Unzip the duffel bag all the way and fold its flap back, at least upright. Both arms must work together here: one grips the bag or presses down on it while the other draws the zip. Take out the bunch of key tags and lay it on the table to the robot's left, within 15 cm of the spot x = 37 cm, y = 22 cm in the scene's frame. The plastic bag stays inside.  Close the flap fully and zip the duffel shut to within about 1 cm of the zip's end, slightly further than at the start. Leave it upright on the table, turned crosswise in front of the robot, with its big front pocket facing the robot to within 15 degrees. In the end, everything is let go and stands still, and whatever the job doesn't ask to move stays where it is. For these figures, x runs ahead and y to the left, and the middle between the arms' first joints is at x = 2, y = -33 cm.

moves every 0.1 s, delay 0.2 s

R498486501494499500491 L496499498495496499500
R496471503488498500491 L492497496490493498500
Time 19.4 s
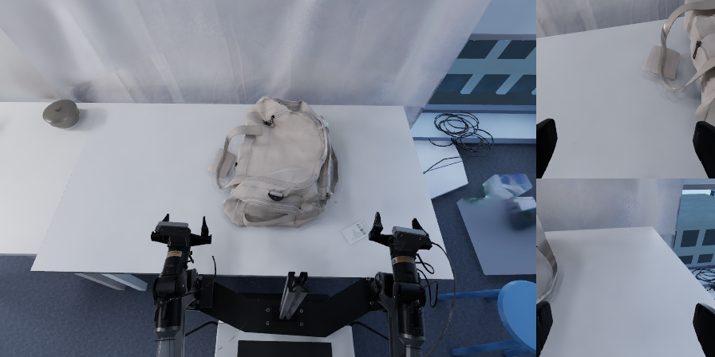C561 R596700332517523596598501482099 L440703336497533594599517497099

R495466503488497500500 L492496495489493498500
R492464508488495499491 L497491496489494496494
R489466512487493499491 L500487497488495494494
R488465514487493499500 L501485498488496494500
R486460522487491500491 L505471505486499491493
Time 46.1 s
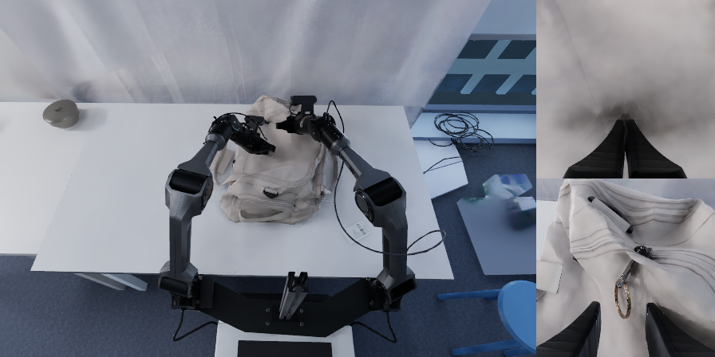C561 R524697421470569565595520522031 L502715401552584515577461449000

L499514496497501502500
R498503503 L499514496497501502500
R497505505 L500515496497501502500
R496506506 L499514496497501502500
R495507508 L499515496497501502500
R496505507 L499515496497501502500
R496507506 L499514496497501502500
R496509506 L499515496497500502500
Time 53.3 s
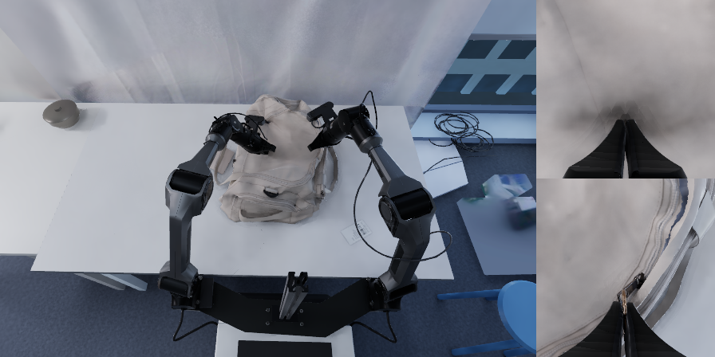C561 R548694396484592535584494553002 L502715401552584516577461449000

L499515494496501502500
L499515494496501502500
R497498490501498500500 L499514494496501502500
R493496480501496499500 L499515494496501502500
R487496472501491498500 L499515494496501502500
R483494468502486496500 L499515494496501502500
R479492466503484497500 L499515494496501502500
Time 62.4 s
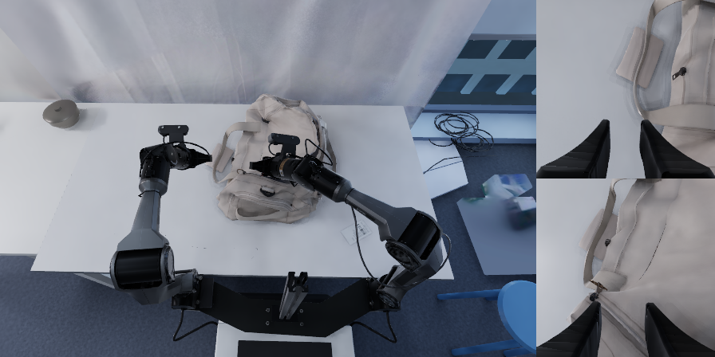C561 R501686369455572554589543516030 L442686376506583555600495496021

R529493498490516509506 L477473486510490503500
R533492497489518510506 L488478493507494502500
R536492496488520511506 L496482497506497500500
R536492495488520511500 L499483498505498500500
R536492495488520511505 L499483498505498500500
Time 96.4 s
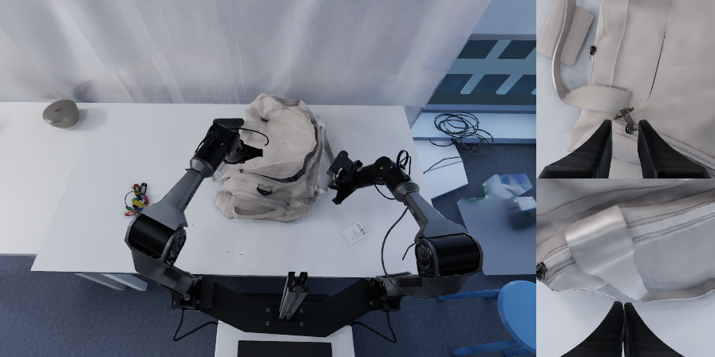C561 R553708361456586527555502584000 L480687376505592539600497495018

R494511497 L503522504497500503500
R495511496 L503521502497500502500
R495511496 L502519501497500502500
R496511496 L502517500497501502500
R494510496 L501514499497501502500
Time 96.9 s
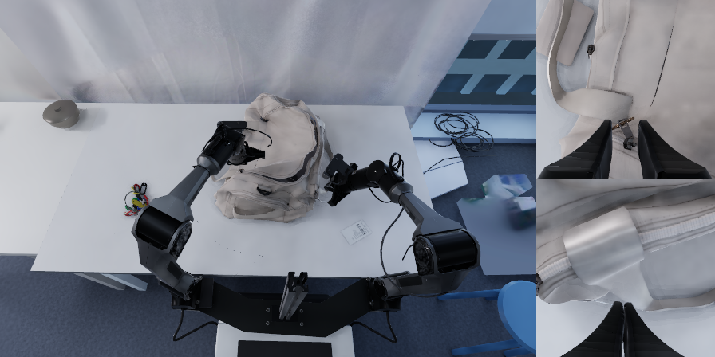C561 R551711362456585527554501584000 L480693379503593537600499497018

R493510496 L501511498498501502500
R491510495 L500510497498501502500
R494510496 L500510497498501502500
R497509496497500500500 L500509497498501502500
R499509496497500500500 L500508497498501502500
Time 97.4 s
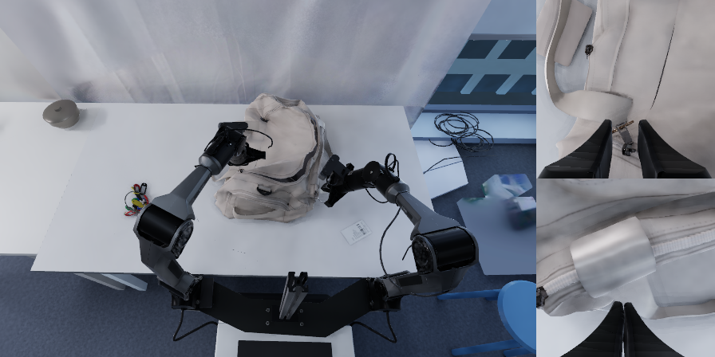C561 R548712362455585527554501584000 L481694379502593537600499497018

R499508496 L500507498
R499507496 L500505499
R500507496 L500503499
R500506496
R500504497
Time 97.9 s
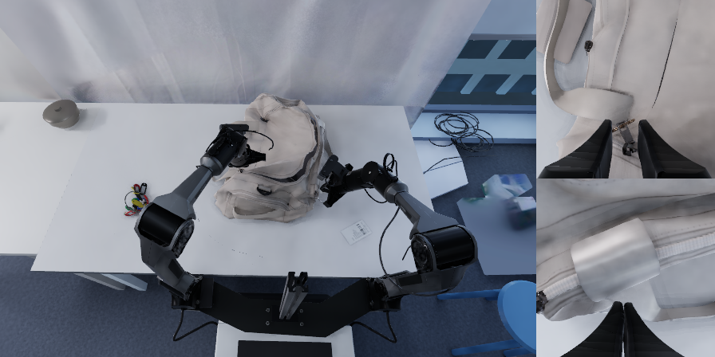C561 R548713362455586527554502584000 L481696378501594535600501496018

R500502498
hold
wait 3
L500502500499494499507
L499504500498488499507
L499505499498483499508
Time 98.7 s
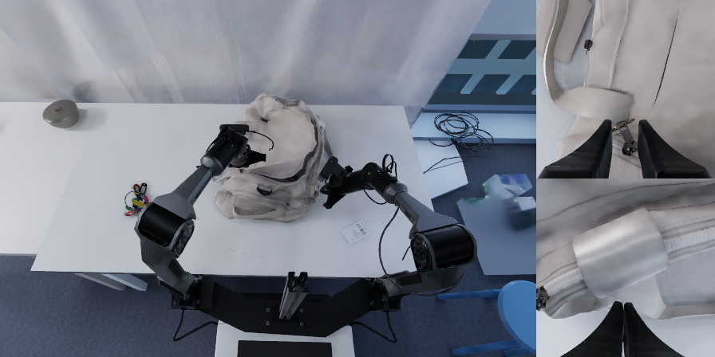C561 R548714361455586525554503584000 L481697378501594535600501496019

L498503499498482499506
L498501500498481498508
L498501500498481498506
L498501499498481499508
L498501499498482499506
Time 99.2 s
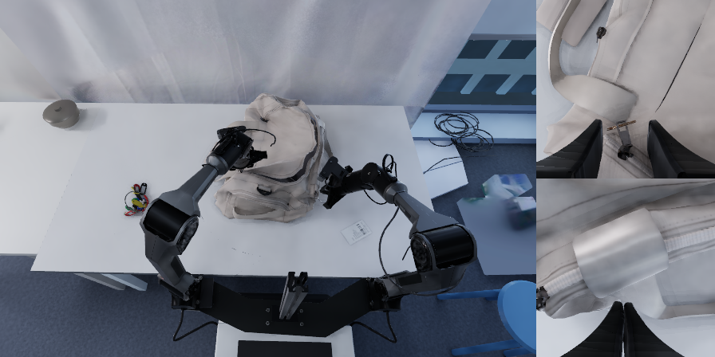C561 R548714361455586525554503584000 L480699378495595532598499519032

L499500499499488499500
L499498500499493500500
L499497500
L499496500
L499496500
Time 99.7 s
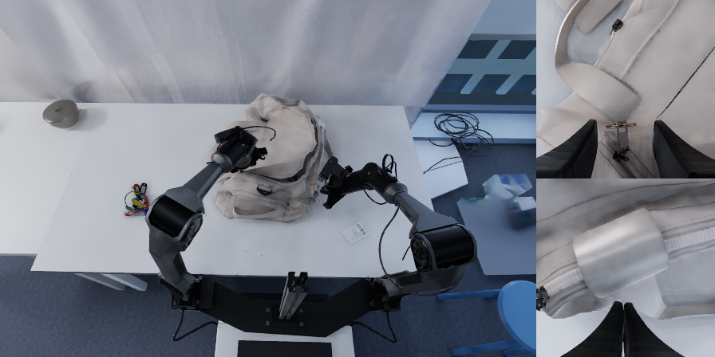C561 R548714361455586525554503584000 L480701378490595529593498536039

L500496500
L500497500
hold
hold
hold
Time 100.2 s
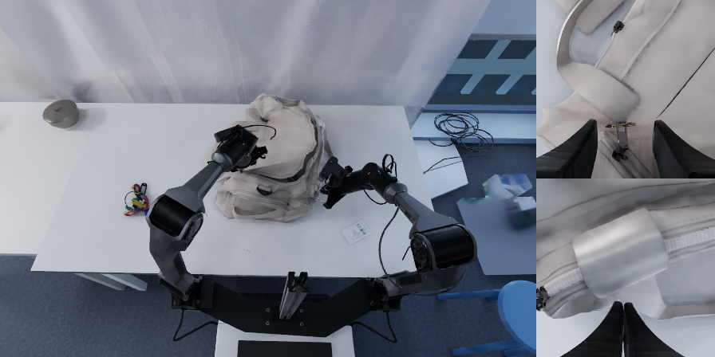C561 R548714361455586525554503584000 L480700378490595529593499537039

hold
L499507500498498498500
L498513500497496496500
L499512499497497496500
L498514499496496496500
L498515500497497496500
L498514500497497496500
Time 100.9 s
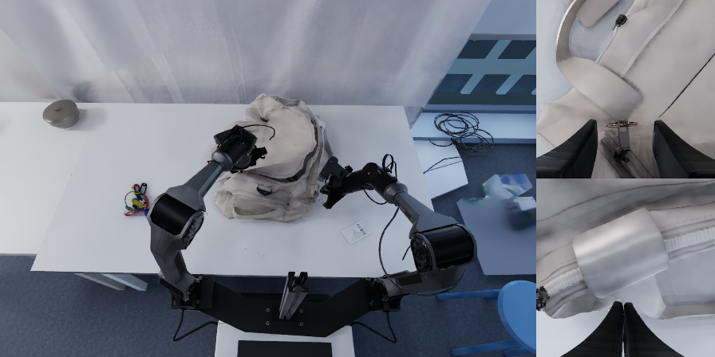C561 R548714361455586525554503584000 L480702378490596526592499539039

L499513499498498497500
L500512499
L500510500
L500511500
L500512500
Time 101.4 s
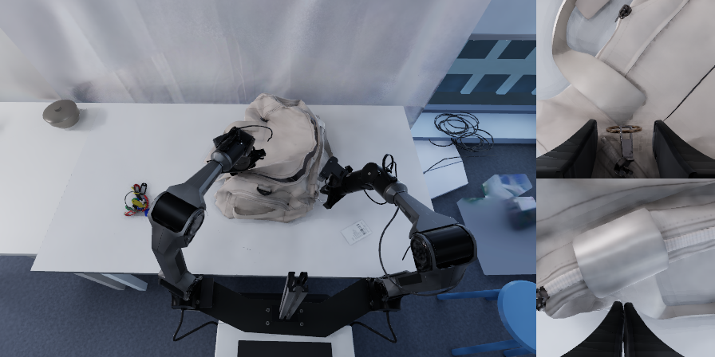C561 R548714361455586525554503584000 L480706377492597523591498542039

L500510499
L500508500500499499461
L500505500500499499461
L500505500500499499474
L500505500500499499474
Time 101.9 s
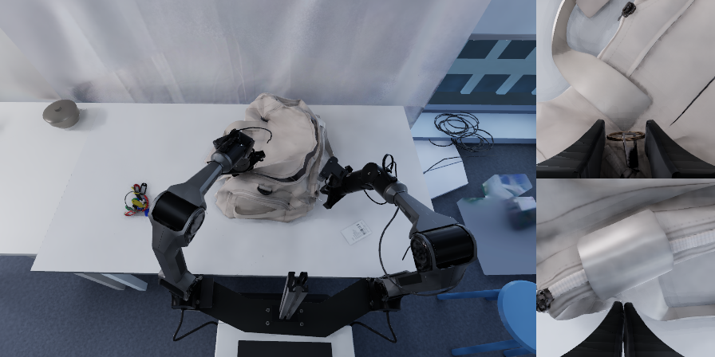C561 R548714361455586525554503584000 L479708378492597523591498542027

L500505500500500499474
L500504499
L500504499
L501504499
L500504499
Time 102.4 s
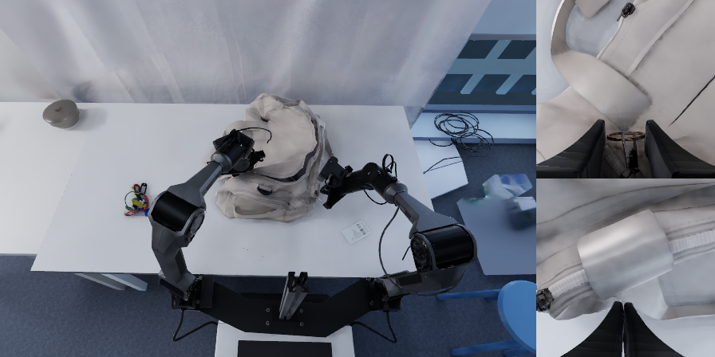C561 R548714361455586525554503584000 L479708378493597524591497542027

L500503499
L500503499
L500504499
L500504499
L500503499
L500503499
L500504499
L500504499
L500503499
L501498501
L501492502500502500490
L502487503
L503482503500503500490
L505478503501505499490
L507474504503507499490
L511476499504511499490
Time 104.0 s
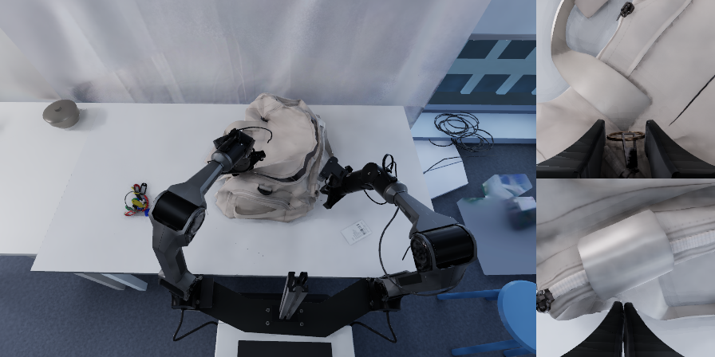C561 R548714361455586525554503584000 L480708378493597523591498541027

L515478495505515499490
L519477491506519498490
L522478487506521498490
L523479484506523498490
L524480482506524498490
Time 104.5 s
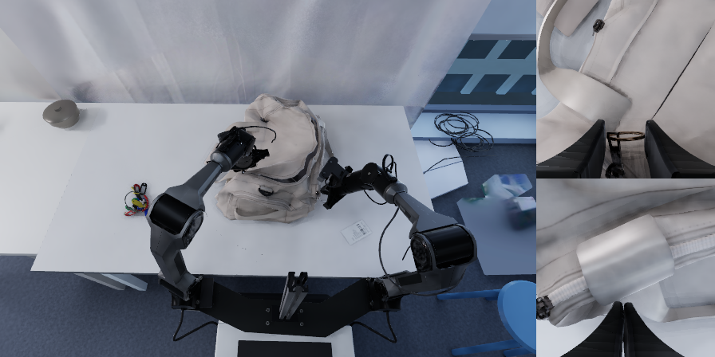C561 R548714361456586525554503584000 L483703379498596528597495525027

L526481481507524497490
L528481482507524497490
L530482483507524497490
L532483482506524497490
L533484481507524496490
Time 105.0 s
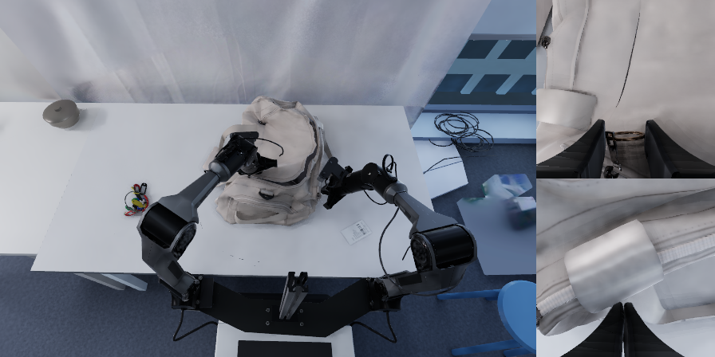C561 R548714360456586525554503584000 L491700374509593534600493493027

L534485480507524496490
L534486480506524496490
L534487479506524497490
L534489478505525497490
L533490478505525497490
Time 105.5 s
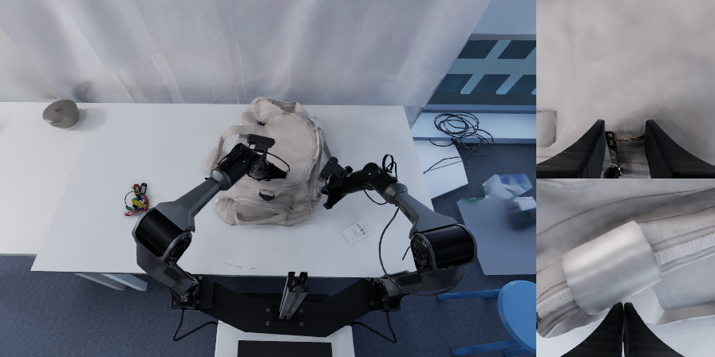C561 R548714360456586525554503584000 L502697369522590537592493462027

L532491479505524497490
L532492480505524498490
L533493482505524498490
L533494485505525498490
L532495486505524498490
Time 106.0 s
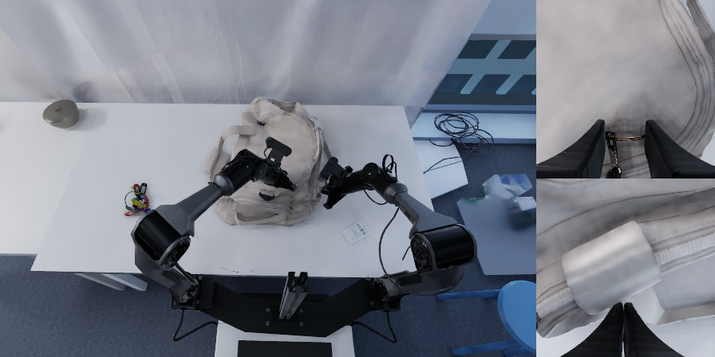C561 R548714360456586525554503584000 L513696363537586535575495434027

L529496488505522498490
L522497491504516498490
L518498492504514499490
L515500491503512499490
L513501491503511499490
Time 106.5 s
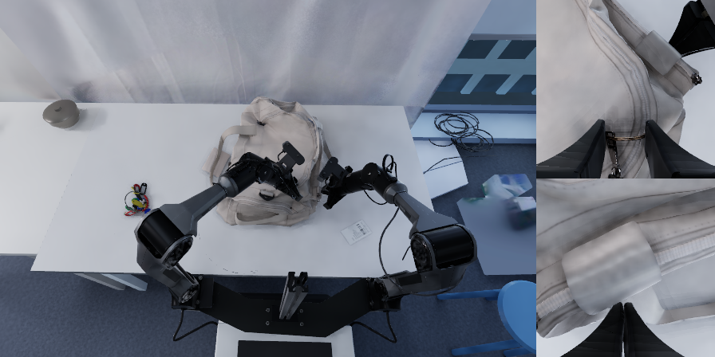C561 R548714360456586525554503584000 L522695359547583528555497416027

L509502492502508500490
L505504491500505501490
L501507489499503501490
L500509488498503501490
L498510486498503502490
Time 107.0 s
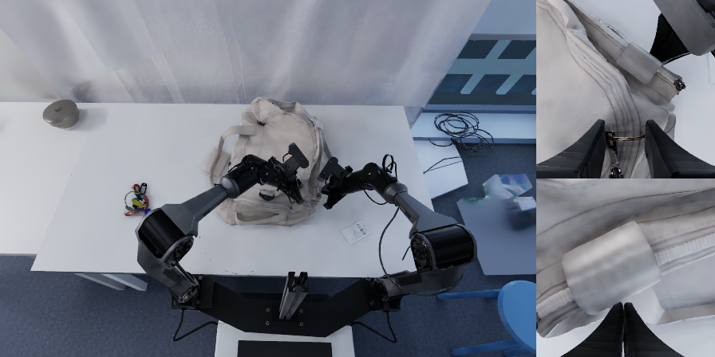C561 R548714360456586525554503584000 L526695358552581528547500412027

L498510486497503503490
L498510486496503503490
L498510486495503503490
L498510487495503504490
L498510487495503504490
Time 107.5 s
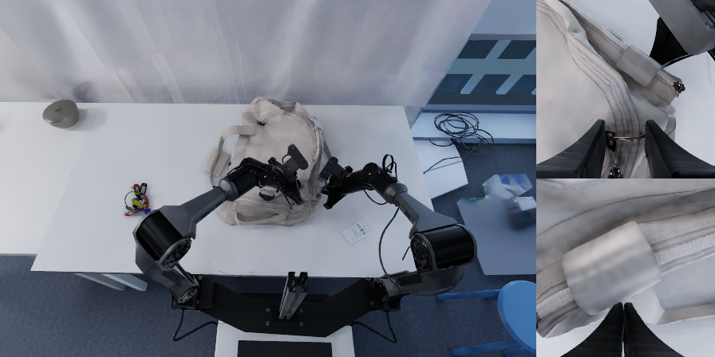C561 R548714360456586525554503584000 L526694358553579530547502412027

L498510487495503504490
L499509488496502503490
L499508488496502503490
L499508489496502503490
L498508490496502503490
L498508490496502503490
L498508490496502503490
L498507490496501503490
L498507491496501503490
L498507491496501502490
L498507492496501502490
L498507492496501502490
L498507492496501502490
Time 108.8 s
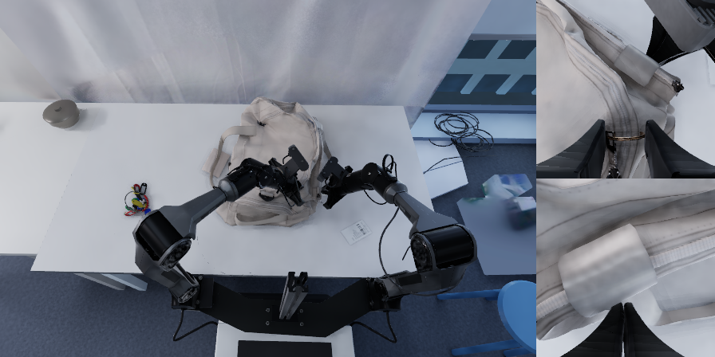C561 R548714361455586525554503584000 L526695357553580529546502411027

L498507492496501502490
L498507492496501502490
L498507492497501502490
L498507492497501502490
L498507492496501502490
L498507493496501502490
L498507493497501502490
L498507493497501502490
L498507493496500502490
L498507494496500502490
L498507493496500502490
L498507493497500502490
L498507493497501502490
L498507494497501502490
L498507494497501502490
L498502494497500502490
L498497495497500502490
L498497490496500502490
L499498486497501502490
L499499484
L499499483
L499499488500500500514
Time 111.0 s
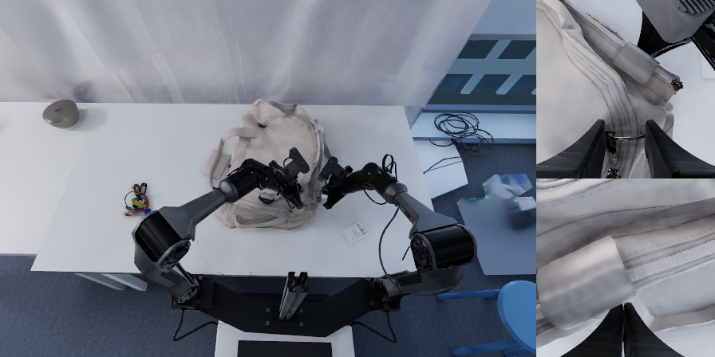C561 R548714361455586525554503584000 L526695353552581526545500411027

L499498494500499500513
L499498499500499500510
L499494505
L498494505
L498494505
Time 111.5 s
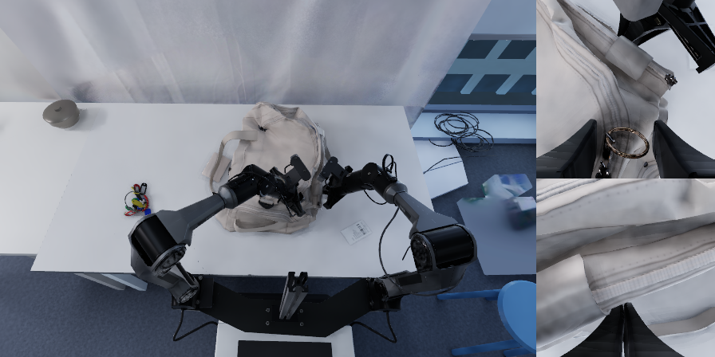C561 R548714361455586525554503584000 L526696348551583524544499410039

L493482503
L488471501
L482465510502499498495
L480461522504499496495
R503494495 L480464535506499494485
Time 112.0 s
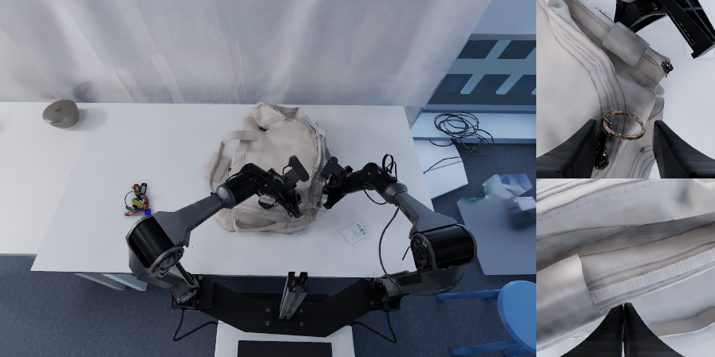C561 R548714361455586525554503584000 L522695346547586520544497410038

R506487490 L481468541507500494488
R507483487 L482472542508500494494
R508481484 L482474548509499494485
R509479483 L481473552510499493485
R508482485 L486473547511499493486
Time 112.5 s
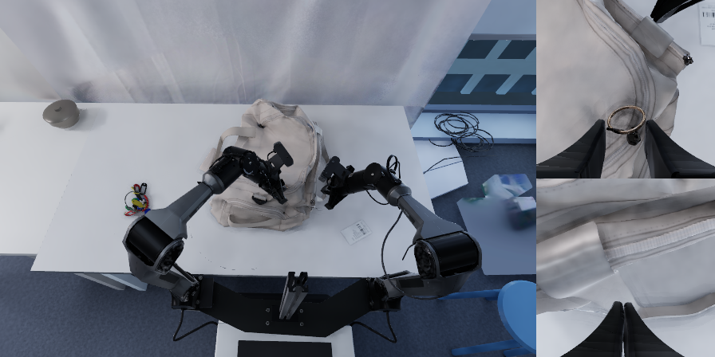C561 R548710358455585526553503585000 L512691355546587516544493410027

R498481485500507498514 L487478544508494491490
R489478484500513497510 L488482541504489489490
R479475484501518496517 L489488539501484487490
R475474485502521496511 L490494536500482487490
R483481493503516498506 L493494530502486490490
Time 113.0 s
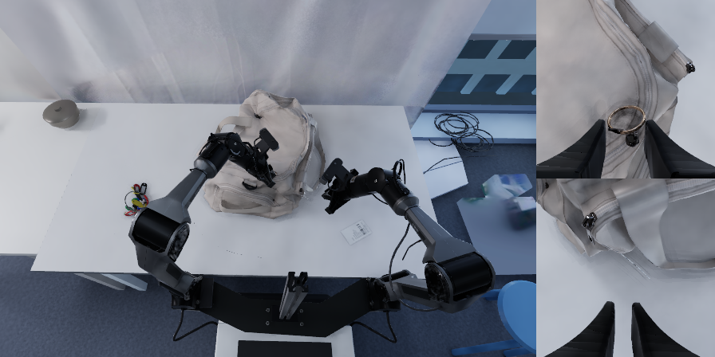C561 R546702350458587527560504580014 L505692366550585515548487414027

R482480494503517498512 L491500530501484491490
R477478492503518498512 L487506532499482492490
R482481493503515498506 L488504531501485494490
R483485494502515498511 L487506529499484493490
R480487493501516496511 L487510529497483492490
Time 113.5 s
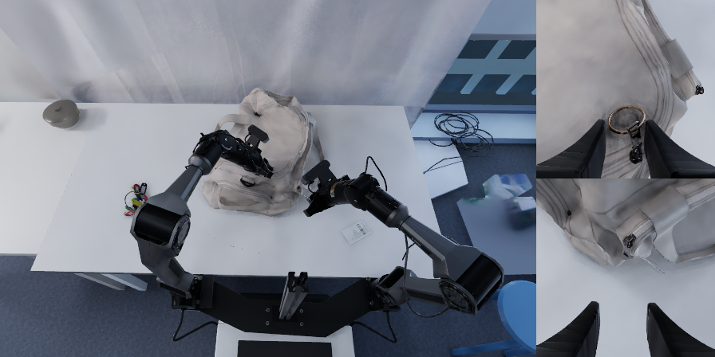C561 R536694345470588536577500564032 L502694371557581516561472426027

R476495499501513497505 L484516533495479491490
R477503507501508498500 L481521536494478492490
R487506509502503498500 L478527538493477493490
R494503507 L475532539493477495490
R497498505 L473538537492477496490
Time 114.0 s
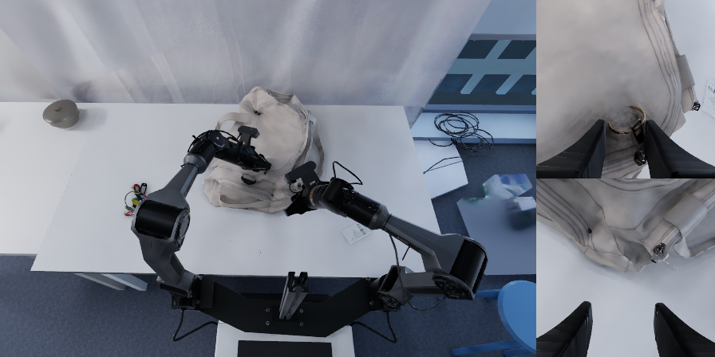C561 R526692343479589540586497551043 L502695374565574516567453443027

R498497505 L471545535490476497490
R498497504 L472551531493480501490
R498498504 L473558526495485505490
R498498503 L473563523497489509490
R499499502 L472565519497491511490
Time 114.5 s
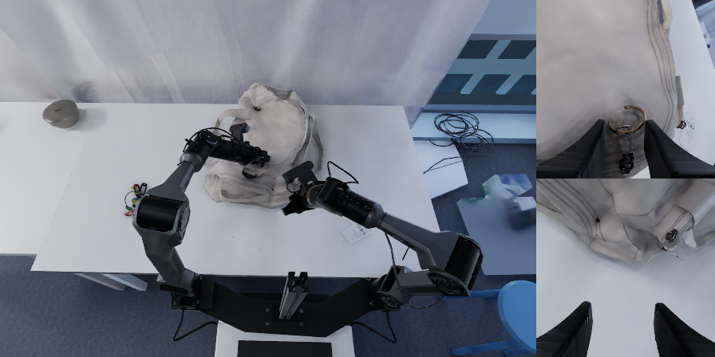C561 R526692344480589541586496550043 L501694381573564522567438460027

L472564517496491512490
L471564515495492513490
L471564514494492514490
L471564514494492514490
L471564514494492514490
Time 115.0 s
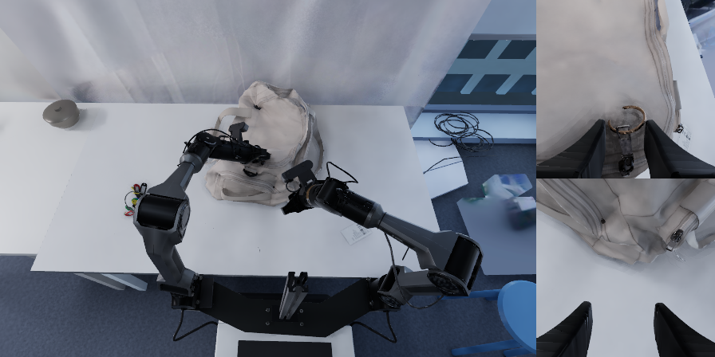C561 R525692345480588542586495550043 L502694383575561525565436460027

L471564513494492514490
L471564513494492514490
L471564513494492514490
L470564513494492514490
L470564514494492514490
L470564513494492514490
L471564513494492514490
L471564514494492514490
L500500500500500500490
hold
L497506502
L495508503499499503490
L495508503499499503490
L495508503
L495508503
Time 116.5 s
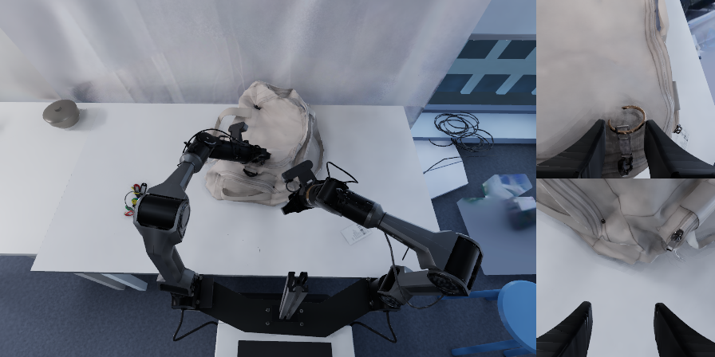C561 R525692345480588542586495551043 L502694383576560525565435461027

L499506500504504506490
L502504497508509510490
L505502495511512512490
L508500492512514513490
L508500490513516513490
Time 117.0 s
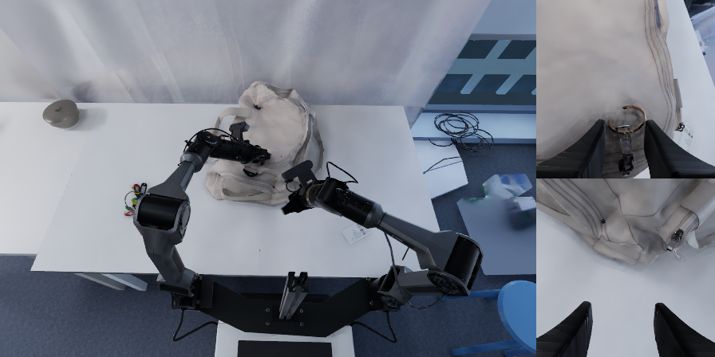C561 R525692345480588542586495551043 L502694382574563524566439457027

L509499488514517513490
L507499487515518513490
L505498487515519513490
L504498487515519513490
L503497487516519513490
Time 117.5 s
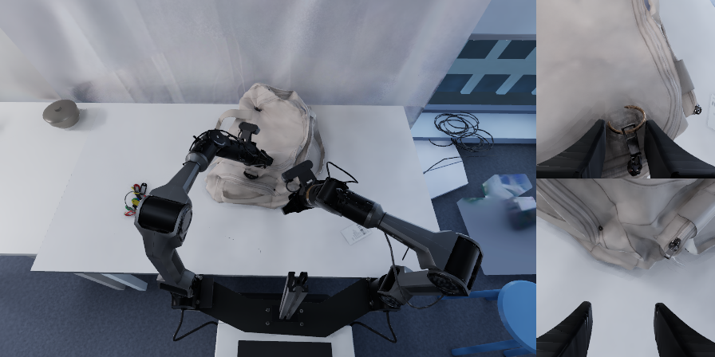C561 R525692345480588542586495551043 L504695379567571521565458436027

L505497488516519513490
L506497490516519513490
L510497492515518512490
L512497494515516511490
L510496496511512507490
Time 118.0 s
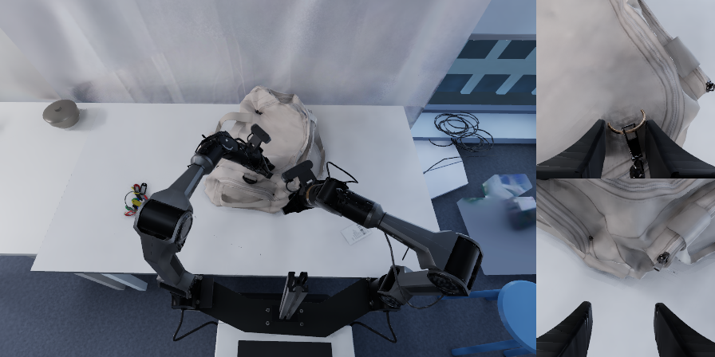C561 R525692345480588542586495551043 L505696375559579520552483416027

L511496496508508504490
L512496497506506503490
L512495497505505502490
L508495496504504500490
L505494495502502499490
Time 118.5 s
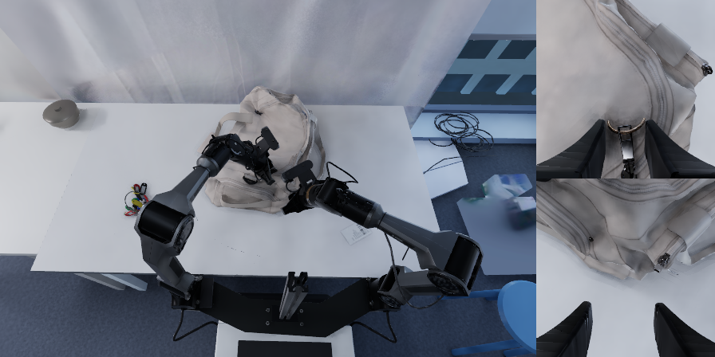C561 R525692345480588542586495551043 L507696373553582521541497409027

L502494494
L502494494
L501494496
L502494497
L502494498
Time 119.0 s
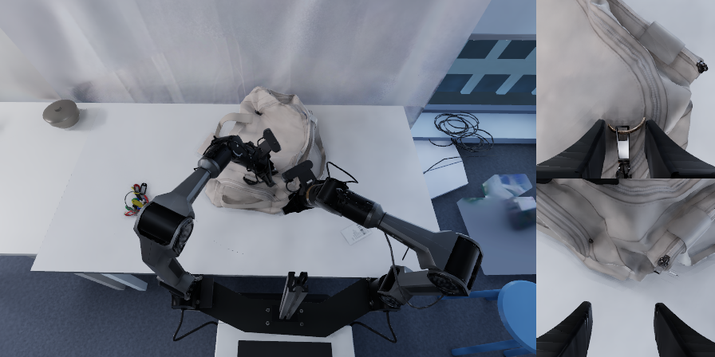C561 R525692345480588542586495551043 L507696371552582521539498408027

L502494498
L502494498
L502495499
L501495500
L501495501
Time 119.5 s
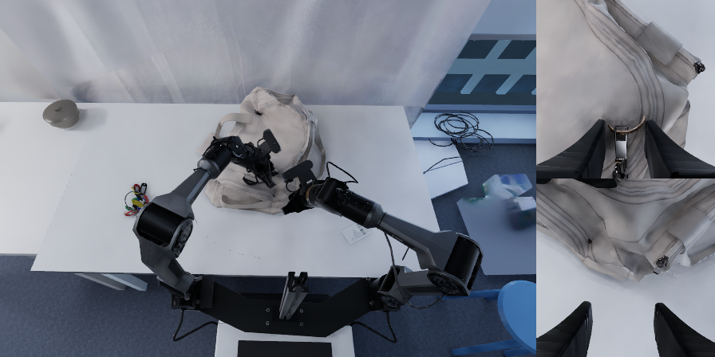C561 R525692345480588542586495551043 L507696370553582521539498408027

L501496502
L501497502
L501497502
L501497502
L501497502
L501497502
L500498502
L500498502
L500498502
L500498502
L500498501
L500498501
L500498501
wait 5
R498495514499500503491
R497490528498499505491
